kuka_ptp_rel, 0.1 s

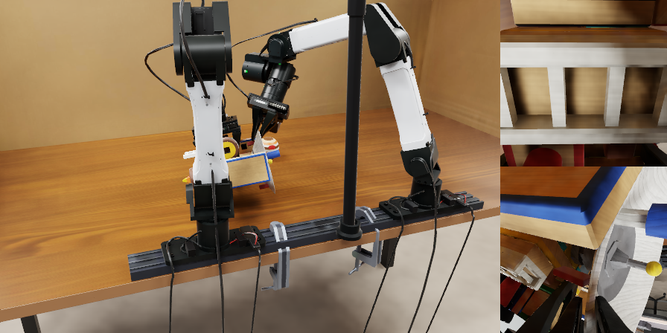R joints 40 112 94 -69 -40 73, 217 83 157, -40 52 -76, -58 -78 -22, 11. L joints -11 84 62 -77 11 4, 187 174 122, -20 -16 -97, -26 -94 21, 63. Camera -722 420 517, 87 -30 -40, -33 -95 -1

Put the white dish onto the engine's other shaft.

R: PTP_REL {A1 -0.09, A2 0.02, A3 0.17, A4 -0.15, A5 0.67, A6 -0.06}
R: GRIP(10.3)
L: PTP_REL {A1 -0.04, A2 0.30, A3 0.34, A4 -0.05, A5 -0.27, A6 -0.23}
L: GRIP(22.7)
